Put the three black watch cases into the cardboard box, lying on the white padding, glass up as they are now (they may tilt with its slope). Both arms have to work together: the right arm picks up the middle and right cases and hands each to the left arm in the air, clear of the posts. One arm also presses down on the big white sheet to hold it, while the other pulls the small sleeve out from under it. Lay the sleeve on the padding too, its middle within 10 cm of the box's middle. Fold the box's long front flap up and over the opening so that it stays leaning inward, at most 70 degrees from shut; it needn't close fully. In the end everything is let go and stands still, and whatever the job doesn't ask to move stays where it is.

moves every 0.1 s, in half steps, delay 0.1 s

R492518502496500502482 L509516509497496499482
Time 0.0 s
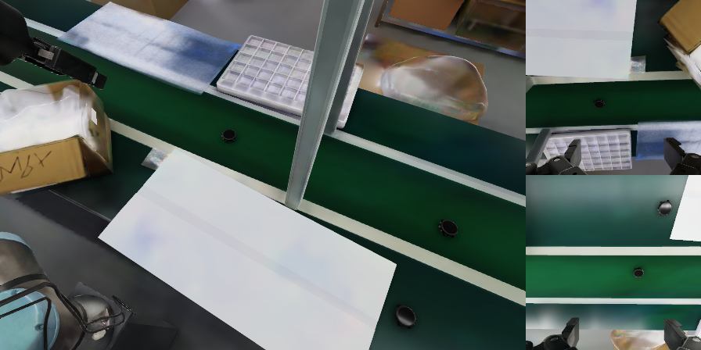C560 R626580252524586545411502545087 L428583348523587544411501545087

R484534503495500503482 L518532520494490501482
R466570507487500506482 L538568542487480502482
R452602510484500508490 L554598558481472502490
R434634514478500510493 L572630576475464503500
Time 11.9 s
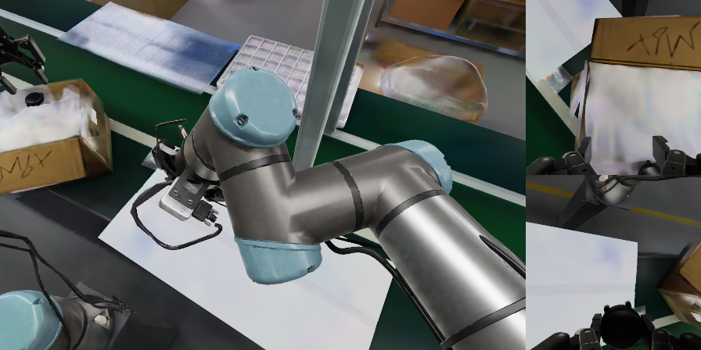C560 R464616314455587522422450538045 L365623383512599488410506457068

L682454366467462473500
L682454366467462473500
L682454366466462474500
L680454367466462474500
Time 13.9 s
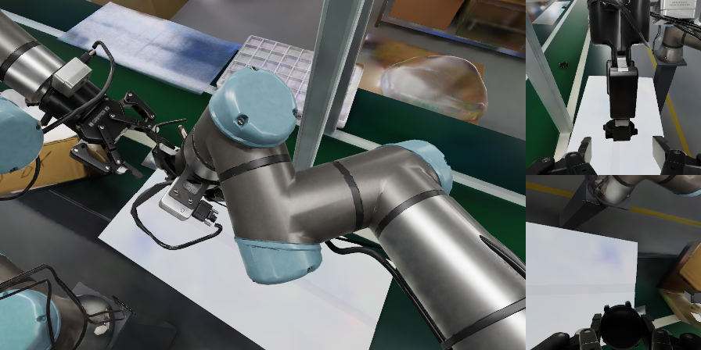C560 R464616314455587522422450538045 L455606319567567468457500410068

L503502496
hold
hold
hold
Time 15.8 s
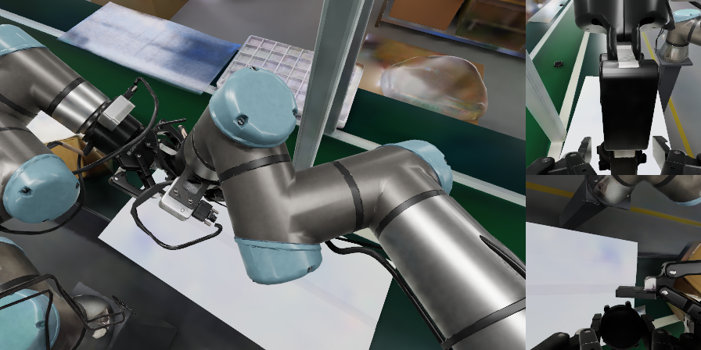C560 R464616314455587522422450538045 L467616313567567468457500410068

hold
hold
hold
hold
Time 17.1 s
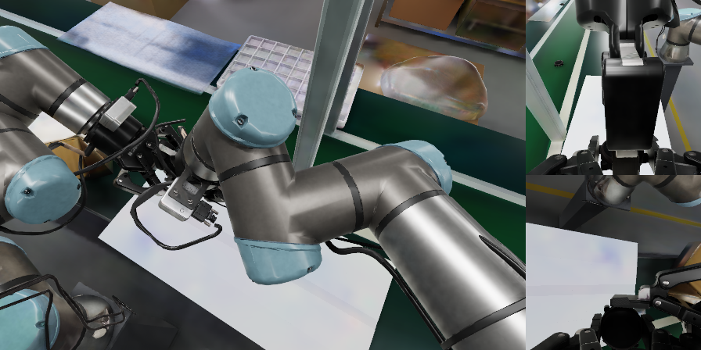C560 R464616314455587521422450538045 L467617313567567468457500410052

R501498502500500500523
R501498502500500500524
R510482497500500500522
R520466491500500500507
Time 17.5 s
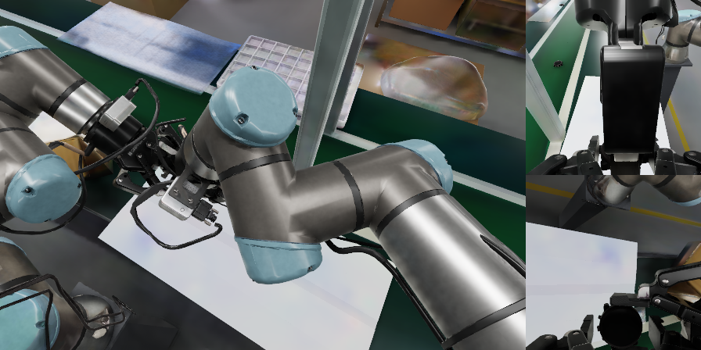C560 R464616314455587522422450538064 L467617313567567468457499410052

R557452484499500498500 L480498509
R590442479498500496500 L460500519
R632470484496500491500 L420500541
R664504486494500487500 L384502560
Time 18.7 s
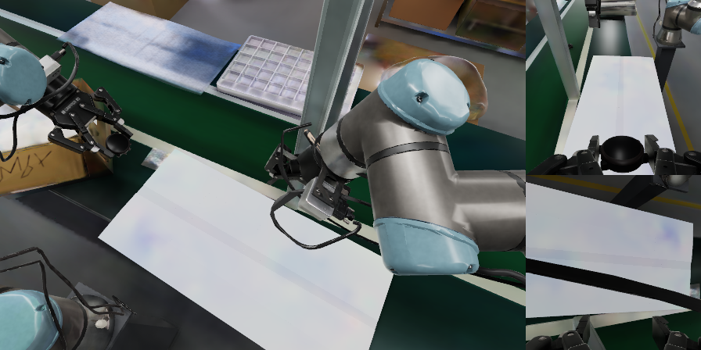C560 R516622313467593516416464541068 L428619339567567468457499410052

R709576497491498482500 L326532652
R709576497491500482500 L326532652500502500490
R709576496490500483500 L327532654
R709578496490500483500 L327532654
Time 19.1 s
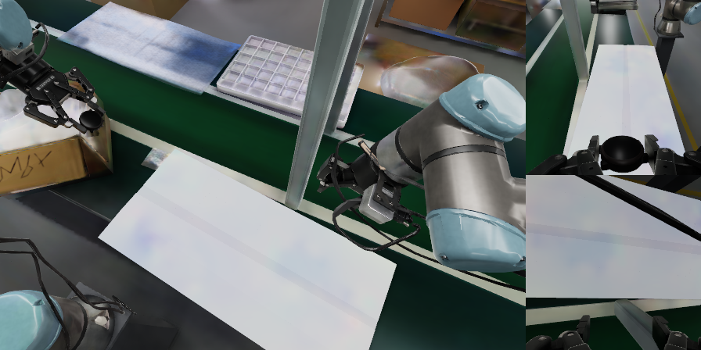C560 R541630313475596513413472541068 L408622358566567467456499410052

R709578496490500483500 L327532654500504500490
R709578496490500483500 L327534654
R709578497490500483500 L335540646
R709578497490500483500 L343546639
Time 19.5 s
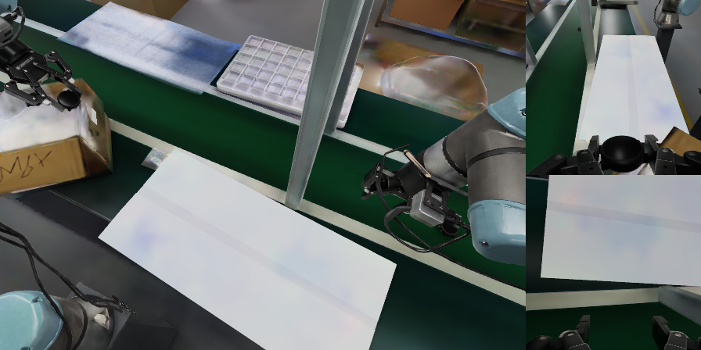C560 R566639313482598509412480542068 L387626376566567467455500411052

R709578497490500483500 L378570607
R710578499490500483500 L412592575
R708576500492500484500 L446594546
R708576500492500484500 L471588523
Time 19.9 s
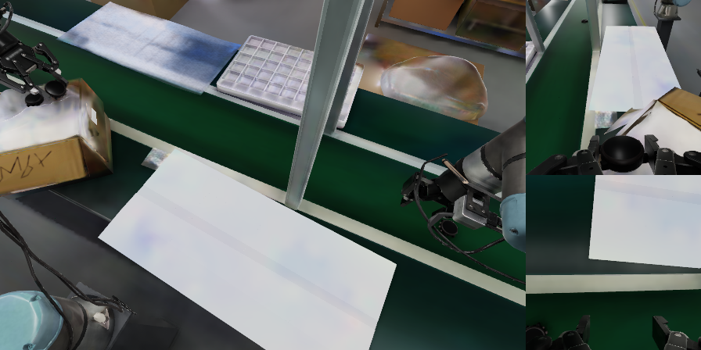C560 R591648313489599505411488543068 L372633390566567466455500411052

R702578501492500484500 L485564511
R697582499492500484500 L494542505
R668594499493500486500 L496524502
R639606498492500488500 L497514499
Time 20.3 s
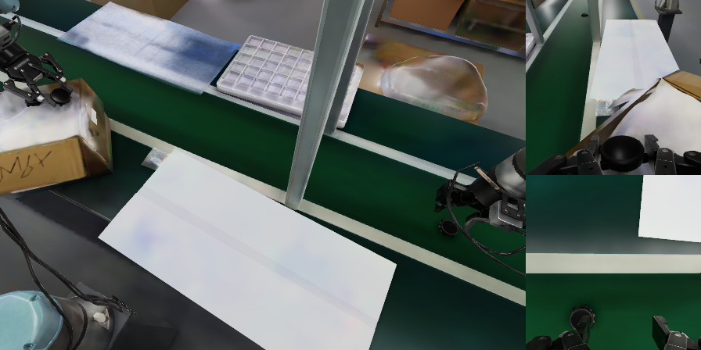C560 R615657313496600502410495543068 L369641393566567466455500411052

R595604499495500494500 L499508498
R557596499 L499506498
R530570499 L499504498
R513548498
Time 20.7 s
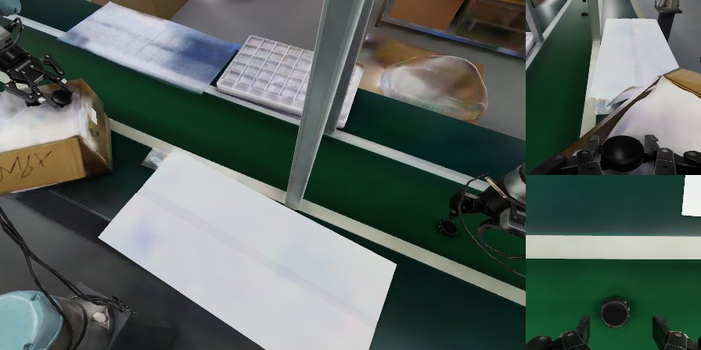C560 R629669314500600500410500543068 L369642393566567466455500411052

R505528497
R501516497
R498510496
R498508496
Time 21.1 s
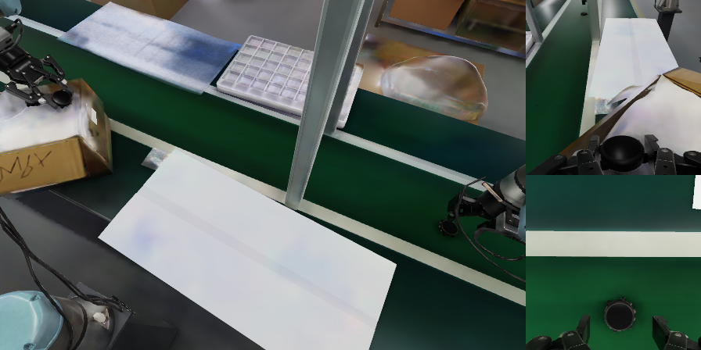C560 R630673314500600500410500543068 L369643392566567466455499411052

R498506496
R499504498
hold
hold
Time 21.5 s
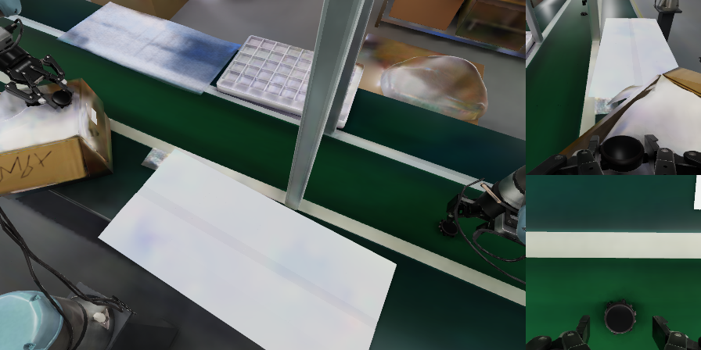C560 R630674313500600500410500543068 L369643392566567466455499411052

hold
hold
R500512504 L500500500500500500514
R503524510 L501498502500500500514
R506550517 L501498502500500500514
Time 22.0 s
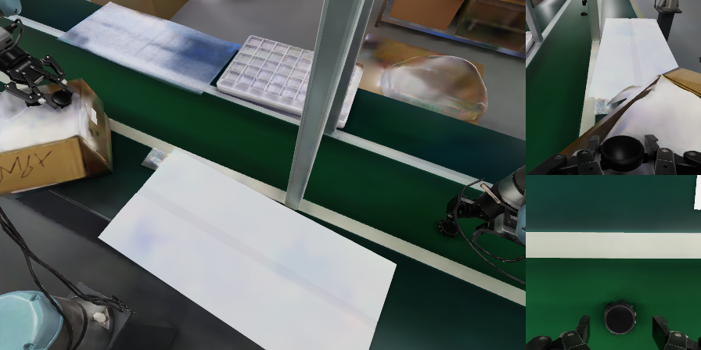C560 R630674313499600500410500543068 L369643392566567466455499411052

R508570525 L501498502500500500514
R507576523 L500500500500500500510
R506574522
R503564516
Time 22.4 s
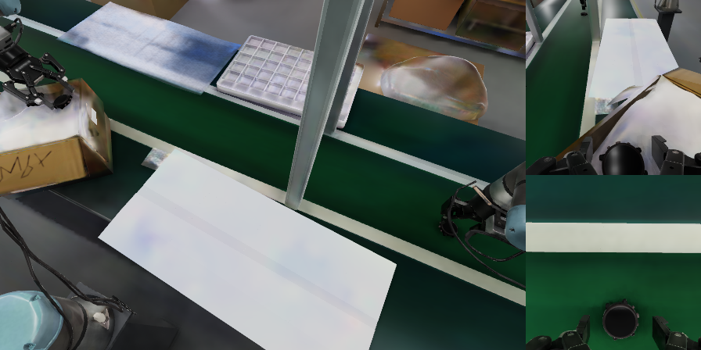C560 R631683316499600499410500543068 L369642392566567466455499411066

R503552510
R501536506
R499524503
R499514503
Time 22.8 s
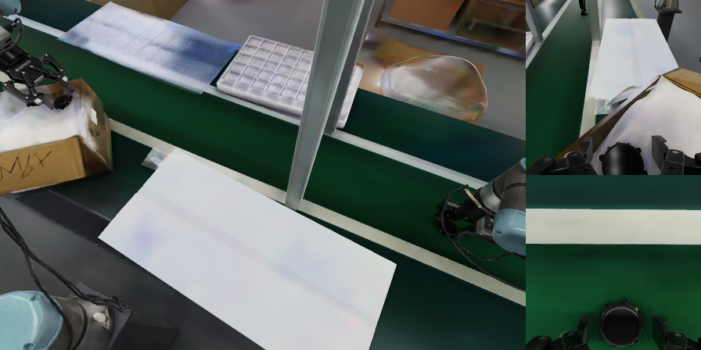C560 R631688317499600500410500543068 L369642392566567466455499411066

R498506501
hold
hold
hold
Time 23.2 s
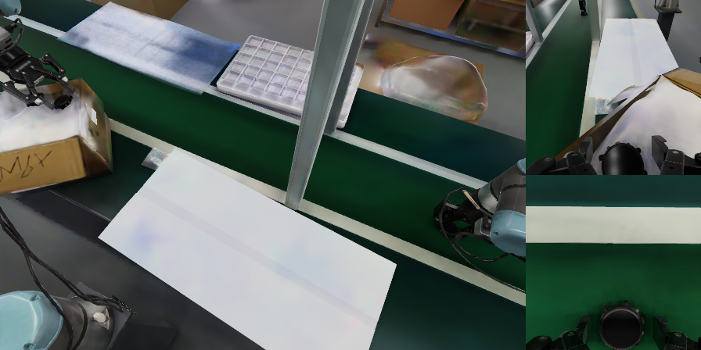C560 R631689317499600500410500543068 L369643392566567466455499411066

R500500500500500500460
R500500500500500500460
R500500500500500500460
hold
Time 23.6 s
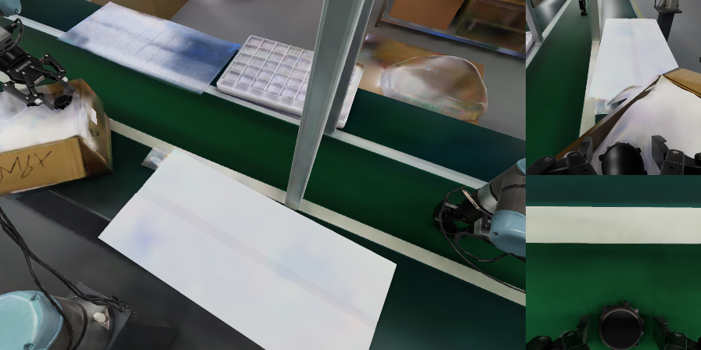C560 R631689317499600500410500543062 L369643392566567466455499411066

R500500500500500500460
R500500500500500500460
R500478500500500500460
R498458501500500500460
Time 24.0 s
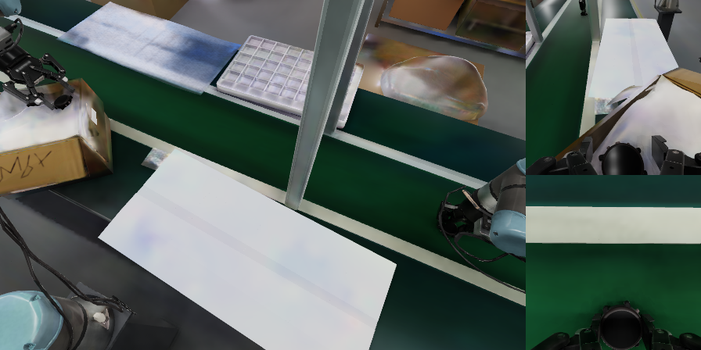C560 R631689317500600500410500543045 L369643392566567466455499411066

R483416497
R471376496
R432356488503500501490
R399346479504500503490
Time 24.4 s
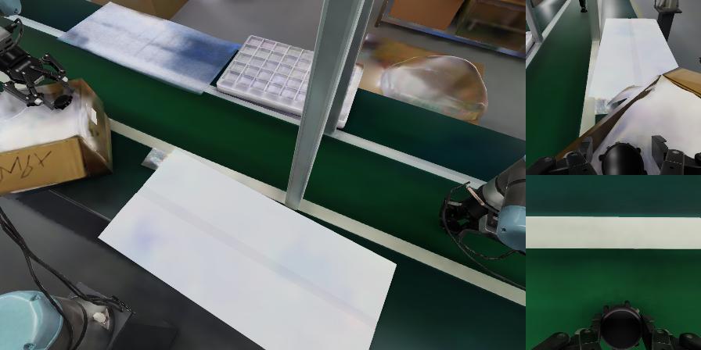C560 R629682316499600499410500543045 L369643392566567466455499411066

R363356473505500506490
R335370466506500508490
R320382462504500509490 L500480500
R310388460504500509490 L500462500
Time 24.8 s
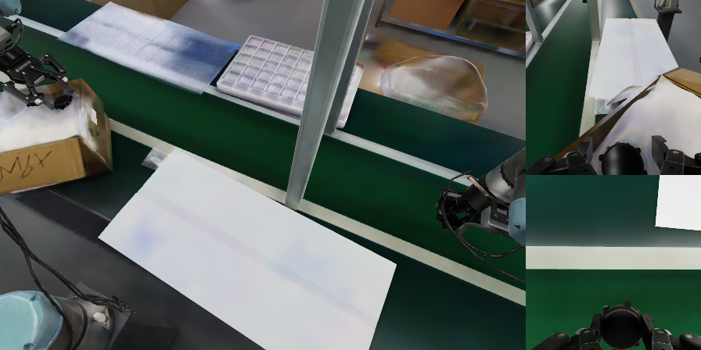C560 R615665314497600501410497543045 L369643392566567466455499411066

R307392457504500509490 L510422493
R304394456504500509490 L521388483
R301396460505500511490 L555380454
R299400461505500511490 L586384425
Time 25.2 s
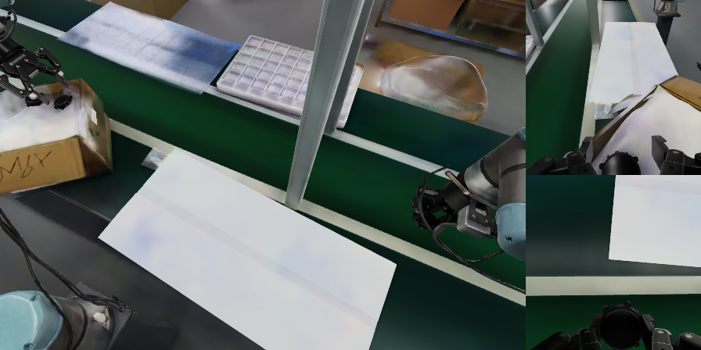C560 R592652309494600502410493543045 L370635392566567466455499411066

R298404466506500513490 L616404400
R295408470508500512490 L637424379
R292414478509500514490 L648436369
R288420484508500516490 L654446364502498499500
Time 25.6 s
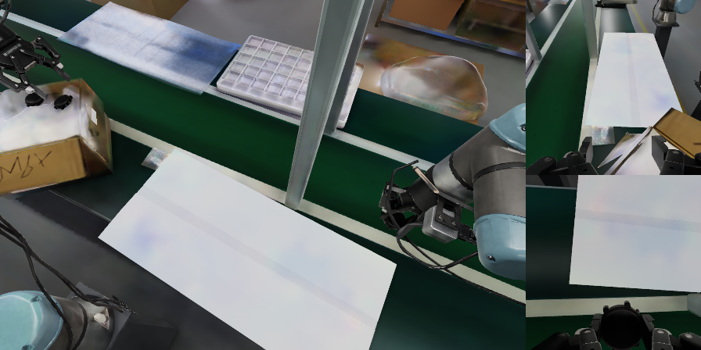C560 R568640305489599505411488543045 L382623381566567466455499411066

R285426494509500518490 L655450361
R284430503509500520490 L657452361
R282436511509500520490 L656452359
R280442517510500522490 L656452359
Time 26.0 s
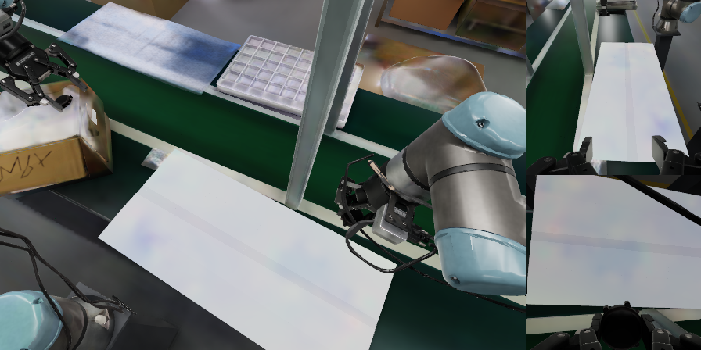C560 R542632304482598508412480543045 L401617365566567466455500411066

R279446524513500523490 L656452359
R278452527511500523490 L656454359500498500500
R277454529511500523490 L655454360
R278456531512500525490 L655454360
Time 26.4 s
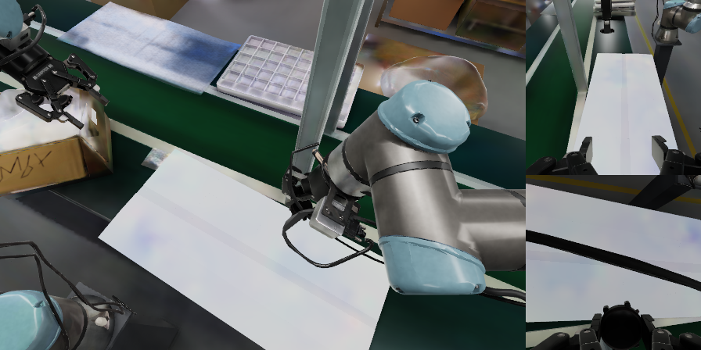C560 R516626307473596513414471542045 L420611349566567467455500410066

R278456531512500525490 L653456360
R278456531512500525490 L652456363
R288458530511500523490 L644470371
R298460528510500522490 L636482382
